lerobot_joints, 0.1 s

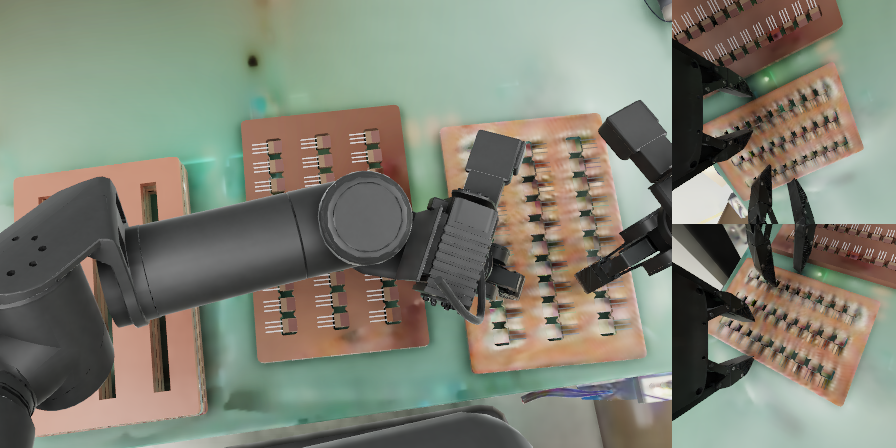R joints -50 -78 74 -110 -98 63 -13, 279 -335 15, -5 18 -98, 40 -90 -18, 66. L joints -58 3 -91 -84 130 33 67, 285 -175 16, 5 -23 -97, -46 -87 18, 66. Camera 148 -20 873, 25 0 -97, -13 -99 -3
{"right_j1.pos": -49.6, "right_j2.pos": -77.6, "right_j3.pos": 73.8, "right_j4.pos": -109.6, "right_j5.pos": -98.1, "right_j6.pos": 62.6, "right_j7.pos": -12.9, "right_grip.pos": 61, "left_j1.pos": -57.5, "left_j2.pos": 3.3, "left_j3.pos": -91.3, "left_j4.pos": -83.9, "left_j5.pos": 129.6, "left_j6.pos": 32.6, "left_j7.pos": 67.0, "left_grip.pos": 61}

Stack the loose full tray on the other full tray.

{"right_j1.pos": -49.5, "right_j2.pos": -76.9, "right_j3.pos": 73.7, "right_j4.pos": -110.2, "right_j5.pos": -99.2, "right_j6.pos": 62.1, "right_j7.pos": -13.7, "right_grip.pos": 60, "left_j1.pos": -57.4, "left_j2.pos": 2.9, "left_j3.pos": -91.5, "left_j4.pos": -83.4, "left_j5.pos": 129.4, "left_j6.pos": 32.6, "left_j7.pos": 66.8, "left_grip.pos": 60}
